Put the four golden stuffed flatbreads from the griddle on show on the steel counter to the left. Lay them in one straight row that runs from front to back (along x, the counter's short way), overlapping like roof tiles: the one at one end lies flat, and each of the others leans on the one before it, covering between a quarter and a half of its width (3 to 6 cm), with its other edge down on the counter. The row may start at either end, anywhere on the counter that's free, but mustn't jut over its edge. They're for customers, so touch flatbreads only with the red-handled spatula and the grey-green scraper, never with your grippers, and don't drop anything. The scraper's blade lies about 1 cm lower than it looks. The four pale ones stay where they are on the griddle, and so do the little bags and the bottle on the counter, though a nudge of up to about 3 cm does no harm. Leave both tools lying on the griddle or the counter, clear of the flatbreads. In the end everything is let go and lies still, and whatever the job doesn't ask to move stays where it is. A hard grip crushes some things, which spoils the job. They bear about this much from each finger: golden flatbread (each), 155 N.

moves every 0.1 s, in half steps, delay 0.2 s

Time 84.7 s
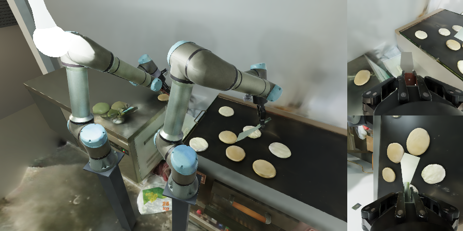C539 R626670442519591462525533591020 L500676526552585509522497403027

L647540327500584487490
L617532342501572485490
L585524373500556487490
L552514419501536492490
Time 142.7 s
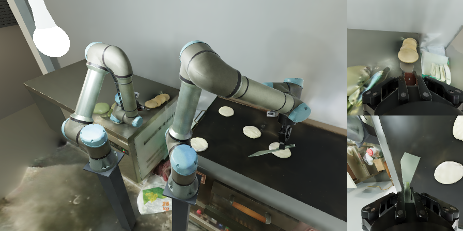C539 R633669396498590456569533564020 L437718544527573562592500460027

L508462520465500515490
L510444525460500518490
L510446525459500520490
L505450517457500519490
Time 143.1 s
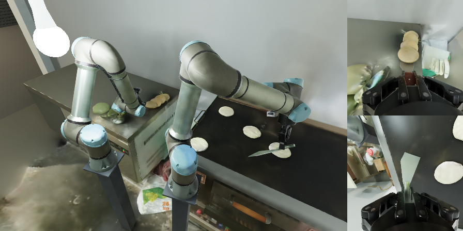C539 R633669396498590456569533564020 L438715546520586547592500460027

L501454504460500518490
L496476492475500510490
L496496488490500505490
L495510485
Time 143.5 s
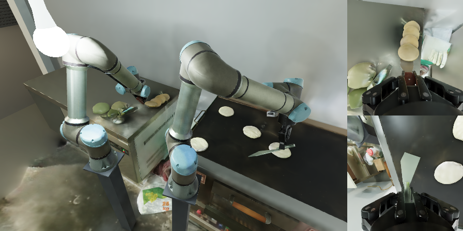C539 R633669396498590456569533564020 L439707549510597523592500461027

L496510488
L495508490
L496506492
L496502492
